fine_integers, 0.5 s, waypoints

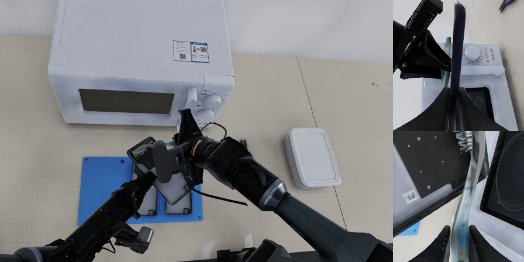R 273 -129 209, 49 21 -84, 82 21 53, 15. L 187 -62 210, 70 -70 -15, -10 11 -99, 6. Camera -5 -10 867, 41 -22 -88, -8 -98 21
27252,-12923,20939,16812,22081,7026,1540,18693,-6176,21021,-7836,19041,-16311,607

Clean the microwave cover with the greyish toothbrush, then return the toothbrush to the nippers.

26329,-16658,20539,17651,21312,6704,0,18596,-6246,21092,-7816,19097,-16259,0
